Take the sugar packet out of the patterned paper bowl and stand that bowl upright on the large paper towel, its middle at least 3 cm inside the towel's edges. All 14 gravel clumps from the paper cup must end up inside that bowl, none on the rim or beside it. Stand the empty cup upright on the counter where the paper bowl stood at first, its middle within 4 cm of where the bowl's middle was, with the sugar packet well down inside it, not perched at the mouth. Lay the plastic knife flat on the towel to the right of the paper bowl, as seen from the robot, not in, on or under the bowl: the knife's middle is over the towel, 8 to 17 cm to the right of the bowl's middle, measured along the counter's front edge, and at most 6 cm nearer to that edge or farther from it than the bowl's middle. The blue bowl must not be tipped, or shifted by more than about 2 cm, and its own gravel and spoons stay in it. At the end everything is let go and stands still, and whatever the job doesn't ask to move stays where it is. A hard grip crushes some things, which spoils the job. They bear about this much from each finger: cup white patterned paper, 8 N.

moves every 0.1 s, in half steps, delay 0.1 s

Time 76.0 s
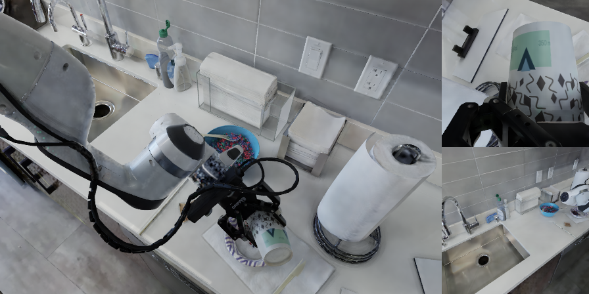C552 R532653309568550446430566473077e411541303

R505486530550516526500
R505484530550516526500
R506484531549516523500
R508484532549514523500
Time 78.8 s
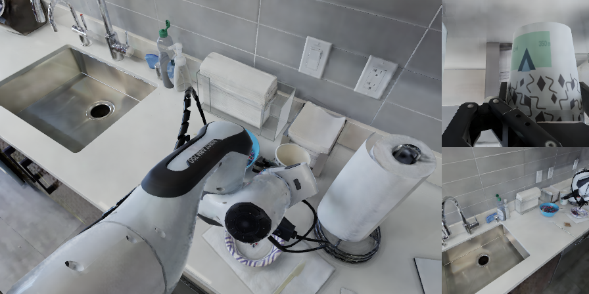C552 R549657355543557570416497554077e446569250

R517530511507504488500
R512522512505502489500
R509518510502502490500
R505516509501500492500
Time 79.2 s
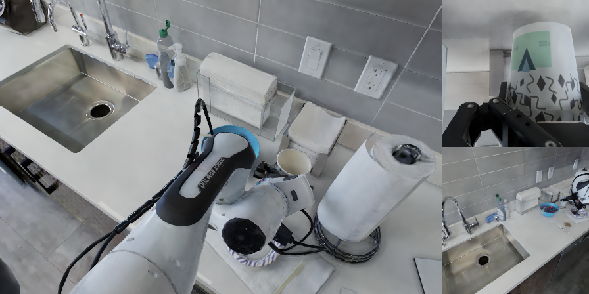C552 R550662355545554571417496556077e448578247

R502516510499500491500
R502516510499500491500
R501518509499500491500
R501514509497500492500
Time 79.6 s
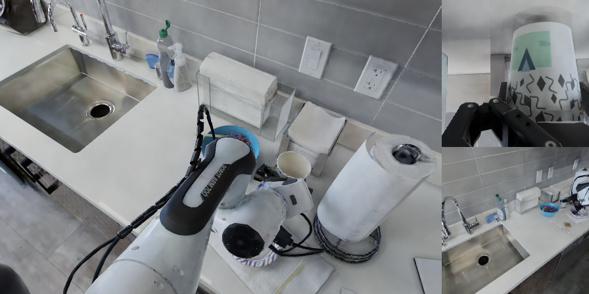C552 R551664355546552572417496556077e448582247

R501508509497500492500
R501502509497498492500
R501498509497498492500
R500498511497498492500
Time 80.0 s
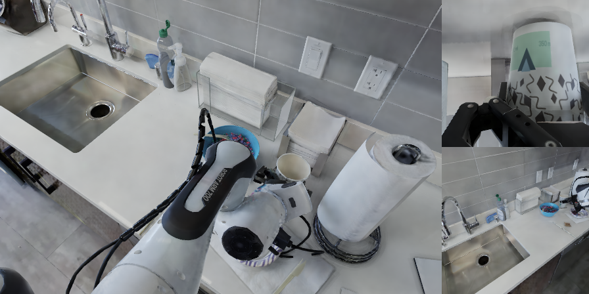C552 R551665355546552572417496556077e448584246

R498498510497498492500
R498500510498500495500
R497502507
R496502505
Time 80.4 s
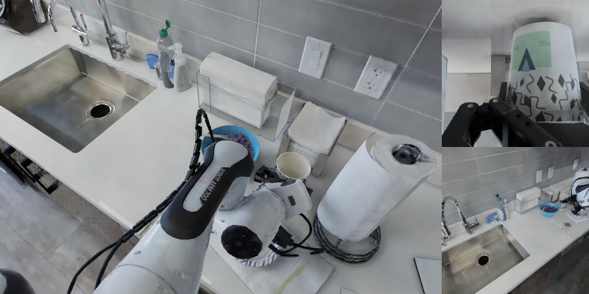C552 R551665356547551572417499556077e448585247

R497500503
hold
hold
hold
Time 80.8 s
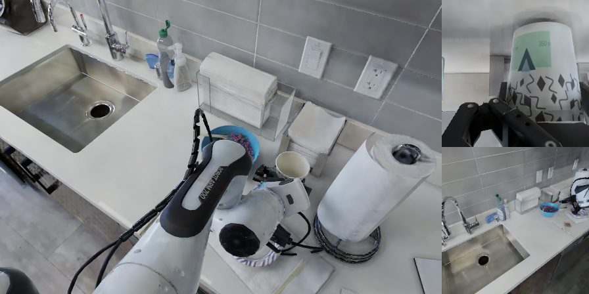C552 R551665357548551571417499556077e449585247

hold
R498498499500500500511
R498498499500500500511
R498500499500500500509
hold
